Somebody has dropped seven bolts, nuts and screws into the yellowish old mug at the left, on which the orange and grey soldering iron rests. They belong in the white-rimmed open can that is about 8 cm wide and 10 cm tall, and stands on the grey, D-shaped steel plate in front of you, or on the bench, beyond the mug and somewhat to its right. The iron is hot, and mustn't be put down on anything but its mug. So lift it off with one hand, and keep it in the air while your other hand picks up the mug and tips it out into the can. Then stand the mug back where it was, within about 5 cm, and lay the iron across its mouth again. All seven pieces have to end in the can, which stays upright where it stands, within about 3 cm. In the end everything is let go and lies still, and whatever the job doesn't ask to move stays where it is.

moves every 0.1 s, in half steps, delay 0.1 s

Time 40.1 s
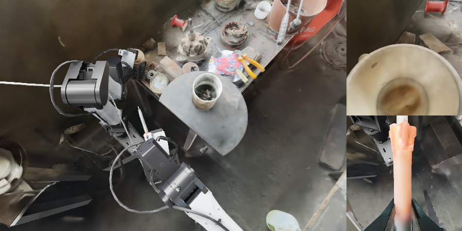C573 R485669265469590532592520534018 L460703379531543585594502465079

L516504495498512494490
L513504494500510496490
L510502496499508498490
L505502497
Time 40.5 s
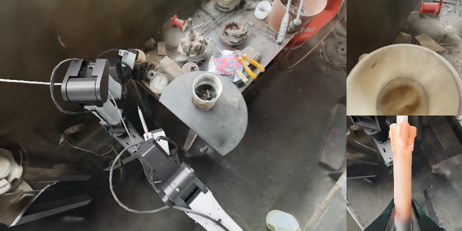C573 R485669265469590532592520534018 L462703378536542583592500461079

hold
hold
hold
hold
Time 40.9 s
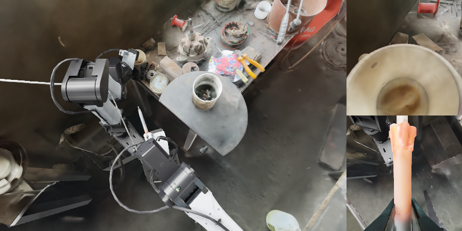C573 R485669265469590532592520534018 L462703378537542583592499460079

hold
L498500501500498500520
L498500501500498500520
L498500501500498500512
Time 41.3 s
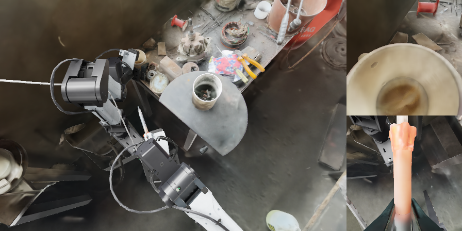C573 R485669265469590532592520534018 L462703378537542583591499460091

hold
hold
hold
R490490518499506503490 L497488495
R480480536500512507490 L493478488
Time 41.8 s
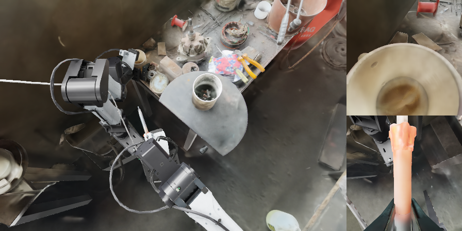C573 R485669266469590532592520534018 L462704378537544582591498460097

R471470559500518512490 L489462483501498502500
R469468567500522514490 L485456481499500503500
R469466574501526516490 L487450482499500506500
R470464576500526519490 L489440490502502506500
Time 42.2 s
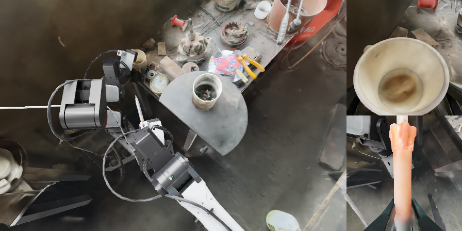C573 R479664276467587536593525526018 L460701372535550579592496461097

R472464579500528519490 L491430496504502507500
R476468582498530520490 L489428498503502508500
R480472584498530520490 L489424498498504508500
R485474585497530518490 L490420499496504509500
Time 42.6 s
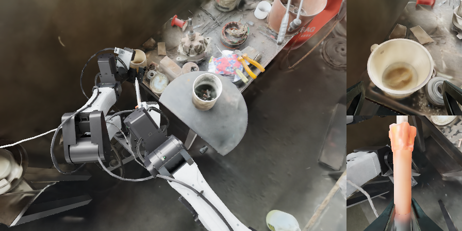C573 R474659289464584541593533514018 L459694368534558574592495462097

R491476586497530518490 L495408515498504511500
R493478590498530520490 L497400528499502510500
R496482590498530520490 L497398537499502510500
R497486589498530520490 L498406539496500509500
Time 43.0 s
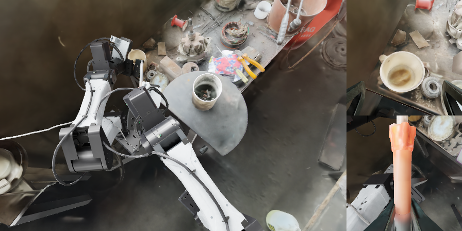C573 R473655303463580547591542500018 L458679370533563571592496461097

R496490590497532521490 L505414537493500511500
R496492590497532521490 L505414537493500511500
R491496591497532521490 L504412536495500510500
R488502590497532521490 L502410537495498510500
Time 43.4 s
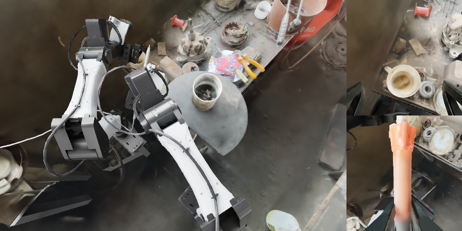C573 R471654317463577552585550486018 L459666375531570564592496460097

R482510587497532521490 L505414535495498510500
R478520585497532521490 L505414535495498510500
R475532580496532519490 L505416530495498510500
R477540576495530518490 L505418530494498509500
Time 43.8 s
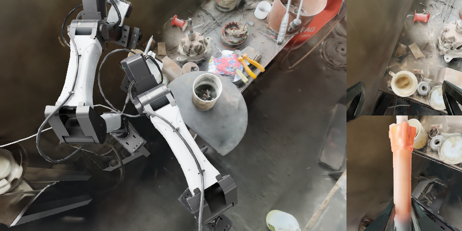C573 R465656330461573556576560475018 L460653379529576559591497459097

R477548572495530515490 L504428528495498508500
R477552569497528514490 L504436528497498507500
R478556566498528511490 L502450522497496507500
R477558564499526510490 L502456518499496506500
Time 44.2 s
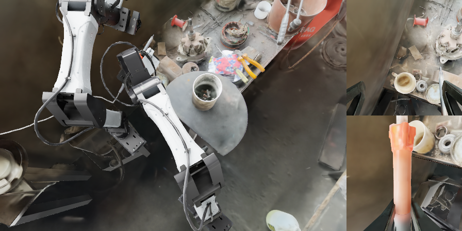C573 R460665341462571559567565465018 L461642382527579555591498459097

R475558565501524509490 L501474513
R472556565503520508490 L499486510
R476548570505518508490 L499494506
R477542576507516507490 L500496504
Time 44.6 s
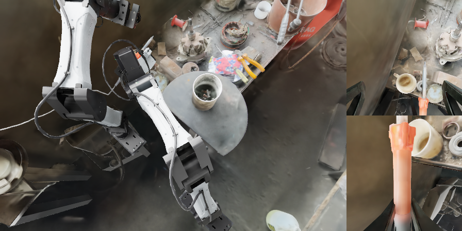C573 R454674351463568563560569460018 L461639383525580555591499460097

R483538582509514506490 L500496504
R489534580508512505490 L500496504
R500528559506510501490 L500496504
R506534536501510497490 L500498504
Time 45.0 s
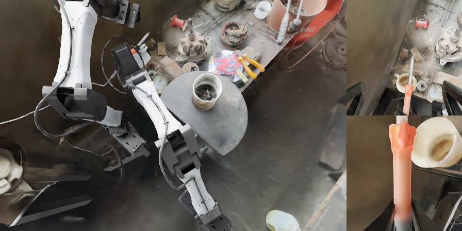C573 R449679360461565566556573461018 L461639383525580555592499460097

R513538525500508496490
R516542521497508495490
R516544518496508493490
R518534517498508494490
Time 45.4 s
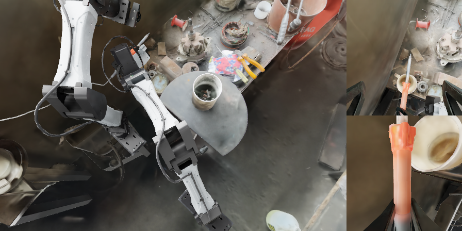C573 R448684362462566565556572460018 L461639384524580555592499461097

R519530514498508494490
R520526513498508494490
R520532513496508493490
R519536512496508493490
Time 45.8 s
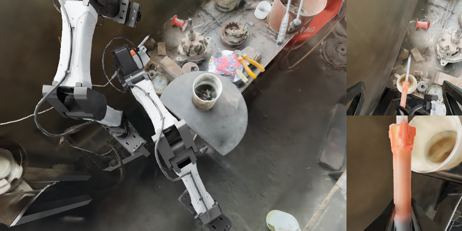C573 R448686362463567564557571458018 L461639384524580555592499461097

R521538511496508493490
R521534511496508493490
R521530511498508494490
R521528511498508494490
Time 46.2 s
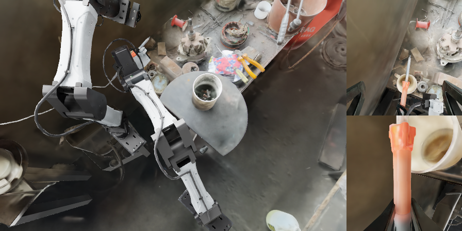C573 R448688362463569563557570457018 L461639384524580555592499461097

R521524511498508494490
R521524511498508494490
R521524511498506494490
R521524511498506494490
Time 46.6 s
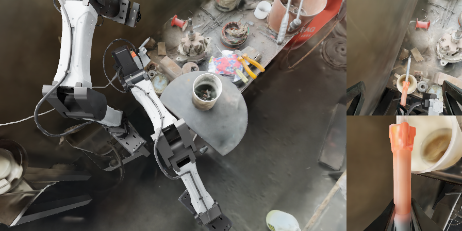C573 R449689362464569563557570457018 L461639384524580555592499461097

R518522510500506496490
R514514508500504496490
R508506505
R503504501
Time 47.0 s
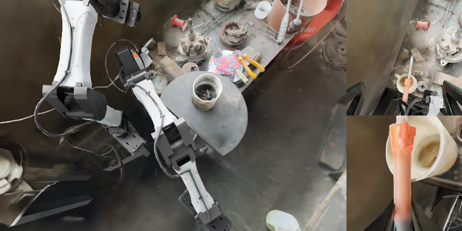C573 R451691363467570564558568455018 L461639384524580555592499461097

hold
hold
hold
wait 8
R500500500498500501540
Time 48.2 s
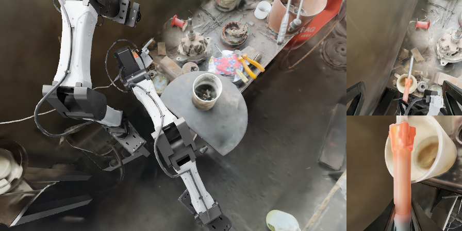C573 R451691363467570564558568455018 L461639384524580555592499461097

R499502498498500501540
R499500498498500501535
R499500498498500501513
R500500500498500501506
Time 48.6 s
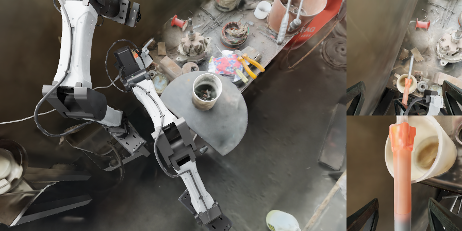C573 R451691363467570564558568455065 L461639384524580555592499461097

hold
hold
hold
R502490492501500502520
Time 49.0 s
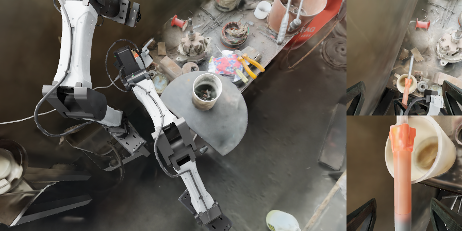C573 R451691363467570564558568455068 L461639384524580555592499461097

R505476482501500502520
R512460471500500500519
R518436460501500502511
R520402457505500504505
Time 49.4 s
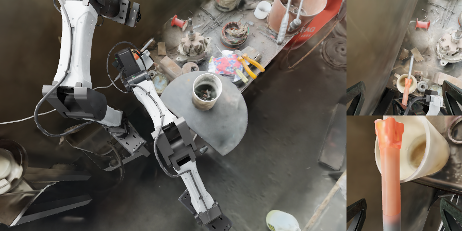C573 R452694361469572561559565453095 L461639384524580555592499461097

R519382455509500506500
R521386454508500505500
R521402451505500504500
R514434463
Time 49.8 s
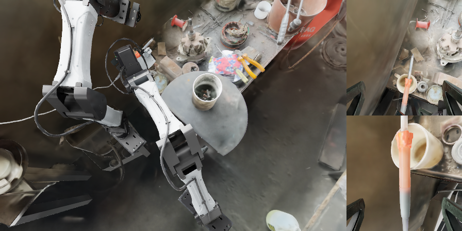C573 R456679356468571563559567454097 L461639384524580555592499461097

R509458473
R506476480
R504480481
R503476482
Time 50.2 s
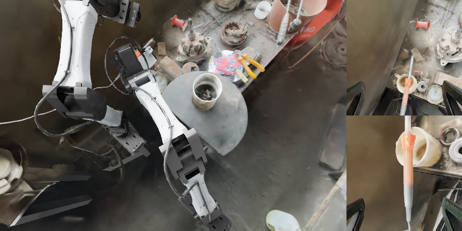C573 R456677354468570563558567455097 L461639384524580555592499461097

R503476482
R503474486
R500476493
R500488496
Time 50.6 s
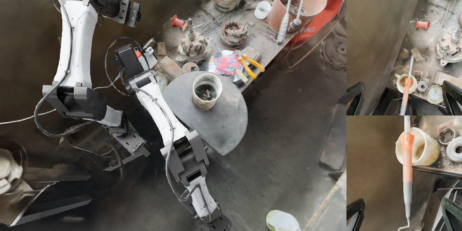C573 R457675353467570563558568455097 L461639384524580555592499461097

hold
R499508498
R500504500
hold
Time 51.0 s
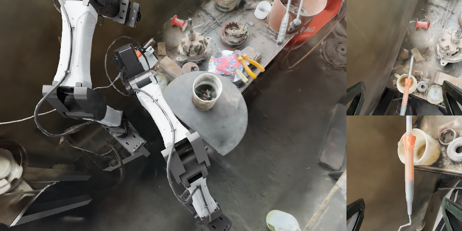C573 R457674352467570564558568455098 L461639384524580555592499461097

hold
hold
hold
hold
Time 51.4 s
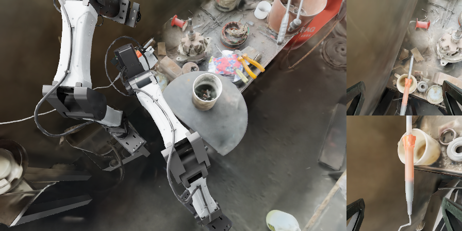C573 R457674352467570564558568455097 L461639384524580555592499461097

hold
hold
hold
hold
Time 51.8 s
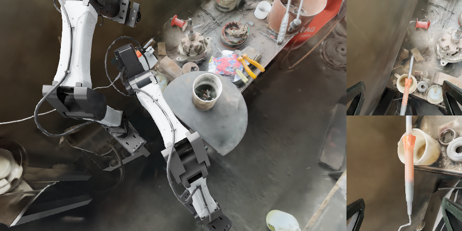C573 R457674352467570564558568455097 L461639384524580555592499461097

hold
hold
hold
hold
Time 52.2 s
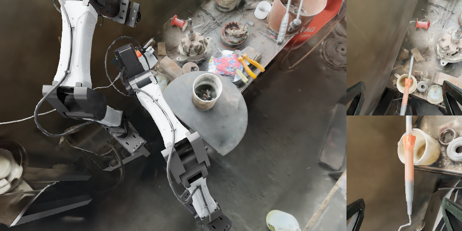C573 R457674352467570564558568455097 L461639384524580555592499461097

done
